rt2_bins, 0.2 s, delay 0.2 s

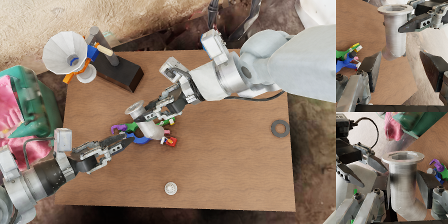R 321 -59 290, -26 86 -44, 71 -14 -69, 34. L 268 -29 298, 52 -77 -37, -29 -56 78, 50. Camera 147 -199 967, 26 11 -96, 3 -99 -11

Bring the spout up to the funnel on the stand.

0 125 129 131 133 130 128 204 128 128 128 128 128 128 126
